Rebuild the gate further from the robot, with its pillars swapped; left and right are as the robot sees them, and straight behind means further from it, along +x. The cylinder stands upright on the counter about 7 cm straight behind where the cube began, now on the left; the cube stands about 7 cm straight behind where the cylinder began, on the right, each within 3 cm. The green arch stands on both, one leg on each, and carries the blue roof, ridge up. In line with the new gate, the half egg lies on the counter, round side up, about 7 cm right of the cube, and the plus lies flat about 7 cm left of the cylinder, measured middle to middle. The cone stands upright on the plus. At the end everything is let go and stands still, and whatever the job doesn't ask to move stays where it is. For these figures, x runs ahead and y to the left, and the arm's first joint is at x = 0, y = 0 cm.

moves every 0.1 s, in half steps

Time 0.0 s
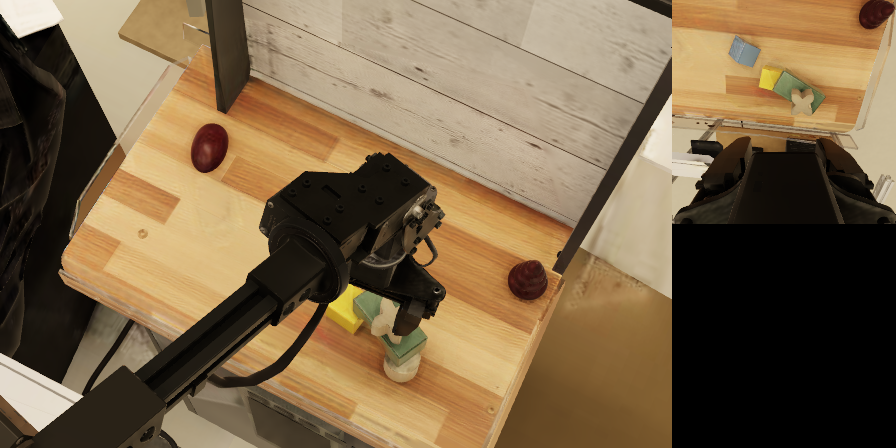C568 R503684310493599492408496538052

R504510499500502500491
R515518494505502497491
R523528498507502495495
R528536501509502493500
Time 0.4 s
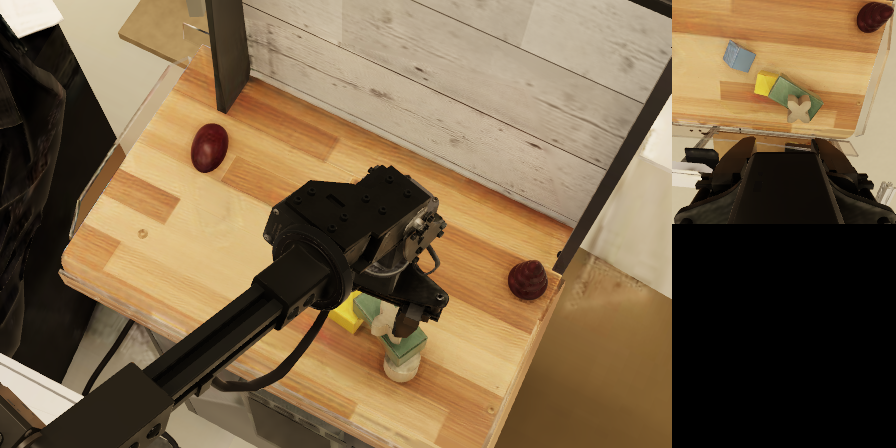C568 R504687310495600494408497539044

R528538501509502493500
R522538500507502495500
R514528498
R509520497
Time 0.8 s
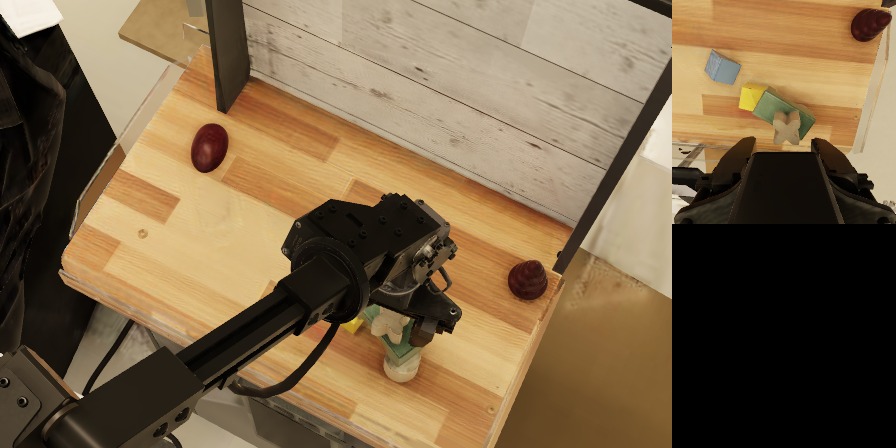C568 R508695310498600498408499539044

R508506501
R507496505505498497500
R507494505505498497500
R508494503
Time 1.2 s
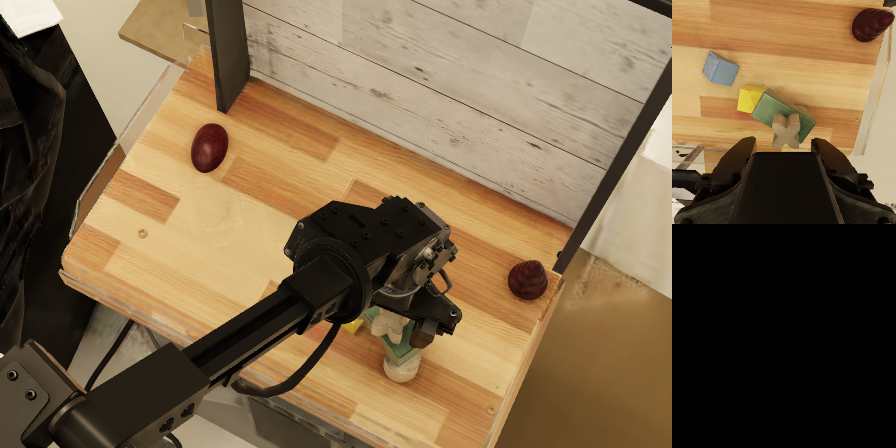C568 R508696310498600498408499539044

R508494501
R506494501
R506494501
R508496501
R508496501
R508494501
R508494501
R508494499
R508494499
R506496501
R506496501
R508494501
R508494501
R508494501
R508494503
R508494501
R506494501
R506494501
R508496501
R508496501
R508494501
R508494501
R506494501
R510484502505502497500
R514472502507502497500
R509478508505500497500
R506488513502498498500
R501506506500498500500
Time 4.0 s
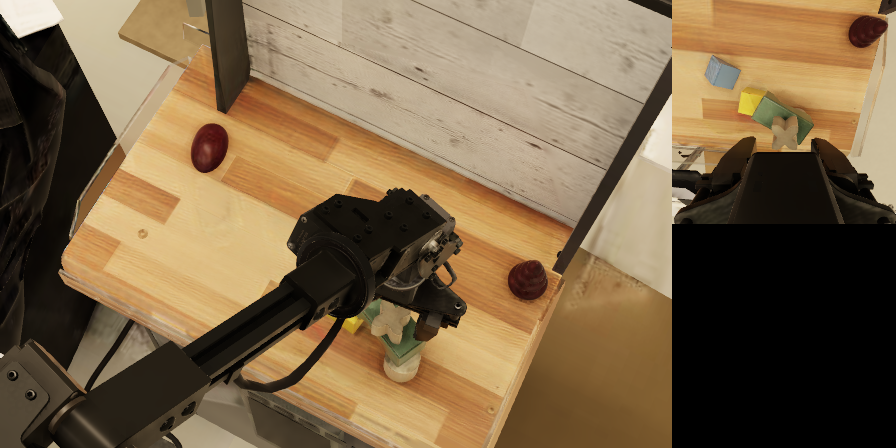C568 R509694312498600499408499538044

R498520498500500502500
R501524496
R504530499
R504526501
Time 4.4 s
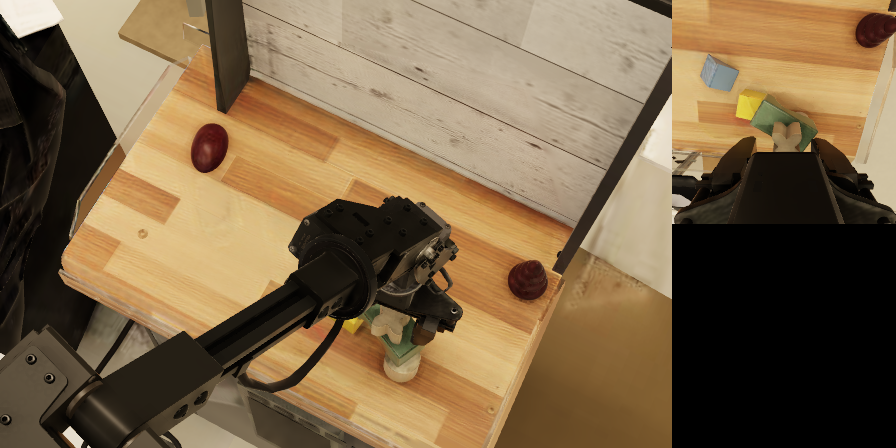C568 R508698312498600498408499538044

R504522499
R504514499
R504508501
R508498501
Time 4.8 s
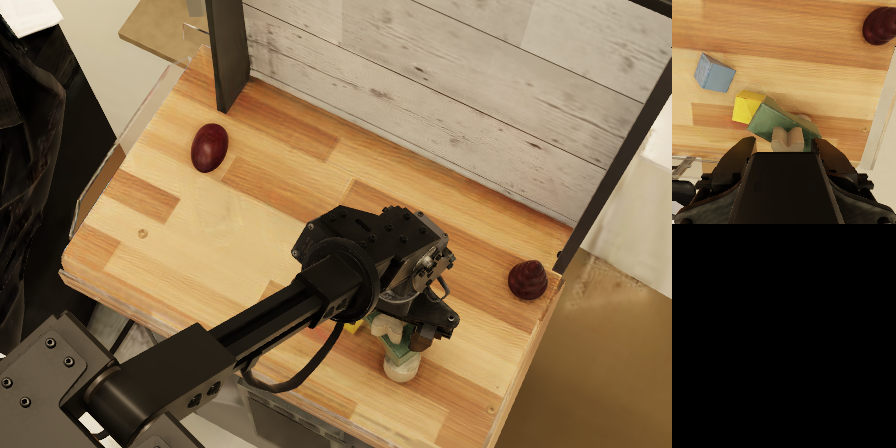C568 R508702311498600498408499538044

R512492504505502497500
R512494502
R508496501
R508494501
R508494503
R508496501
R508496501
R508494503
R508494503
R508496501
R508496501
R508496501
R508494501
R508494501
R506496501
R506496503
R506496503
R504496501
R504496501
R506496503
R506496503
R504496501
R504496501
R504496501
R504496501
R506496503
R506496503502500498469
R504496501502500498469
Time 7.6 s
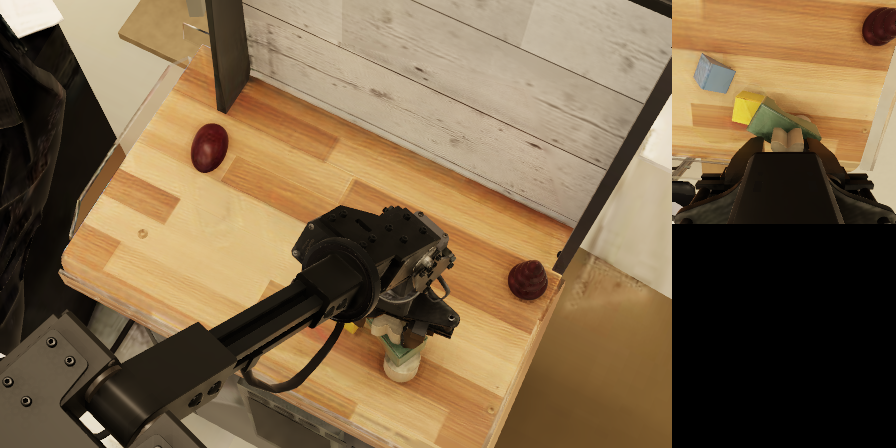C568 R508702311498600498408499538028

R504496501502502498482
R506496501502502498489
R506496503502500498489
R504496501502500498489
R506482503
R509466506505500497490
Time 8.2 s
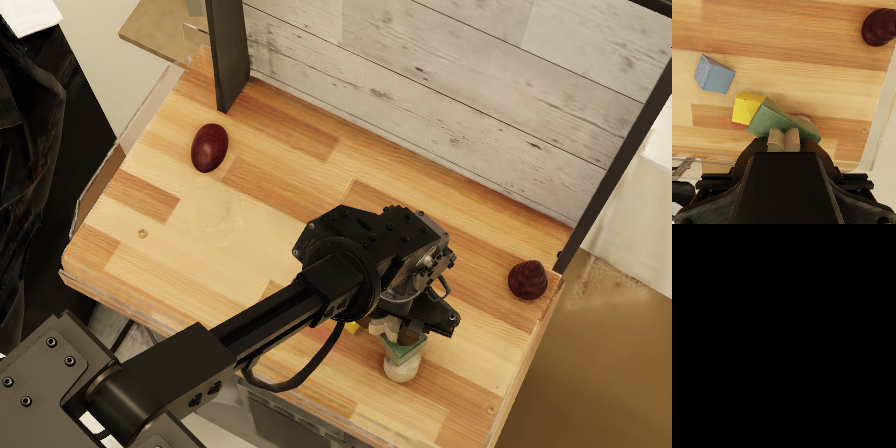C568 R508701312498600498408499538024

R499460520505498497490
R488460535
R476478559502496498490
R467496576502492498490
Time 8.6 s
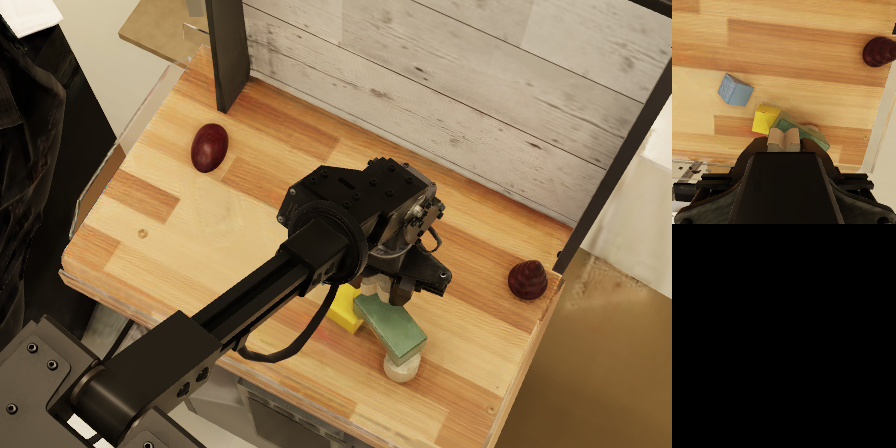C568 R506696320500600500407500537024

R459518586500490500490
R457538590498490502490
R459552586500492500490
R462560581500492500490
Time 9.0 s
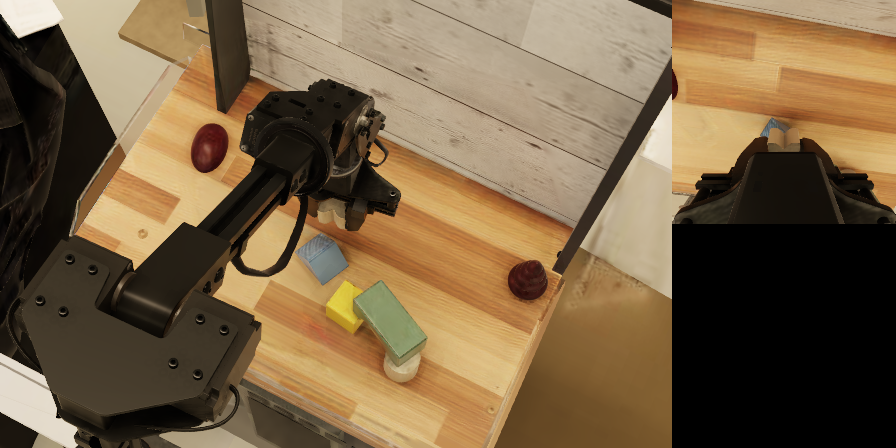C568 R497703337499600499405500532024

R474560559500494500490
R483558542
R493546517498500502490
R498538502
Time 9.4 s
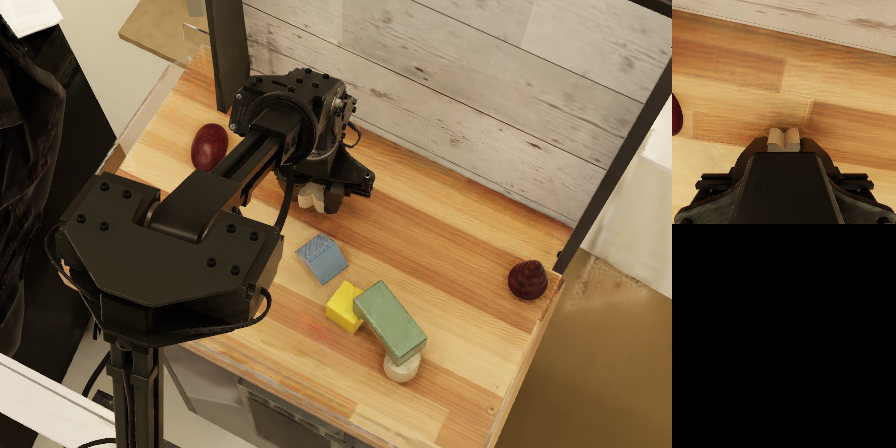C568 R494714344499600498405500530024

R500524498
R502512498
R506502501
R508496503502502500490
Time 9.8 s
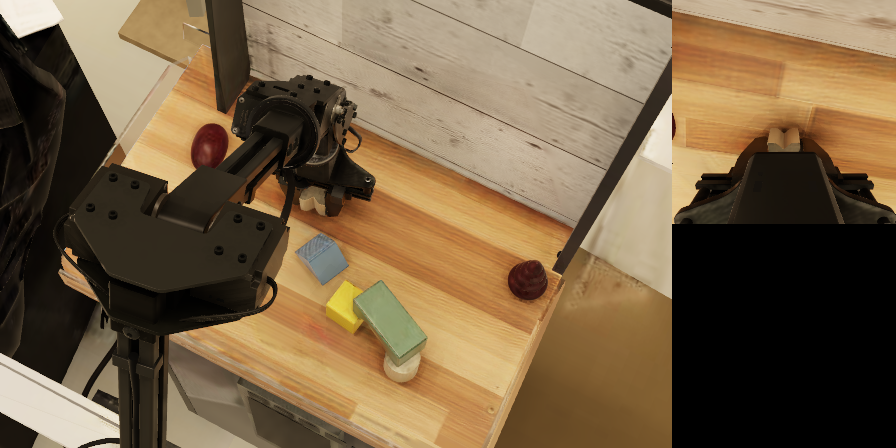C568 R494716344499600498405500530024

R508496503
R506496503
R504498501
hold
R504498501
R504496503
R504496503
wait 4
R500500500502500500520
R500500500502500500520
R502498500500500498514
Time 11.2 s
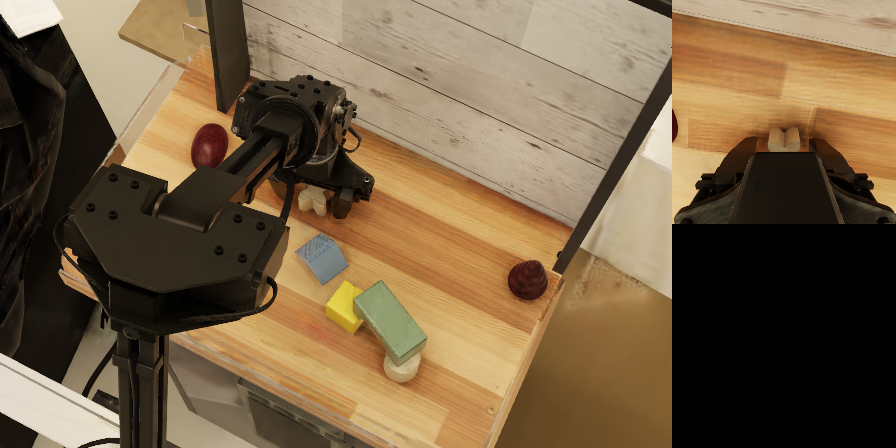C568 R494716344499600499405499531041

R504498503
R504498503
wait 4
R502482502
R501468504502500500500
R508448503504504499500
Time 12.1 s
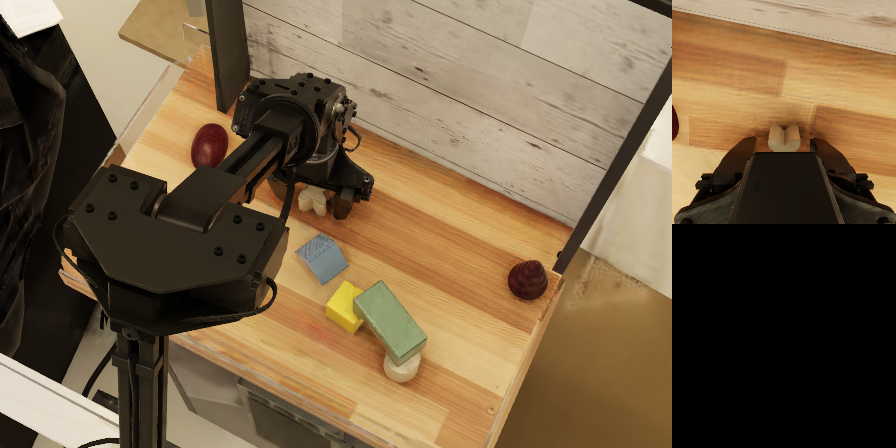C568 R493716344498600497405499531042

R514434500505506497500
R530436491511524496500
R542450477515542494500
R564468470520562487500
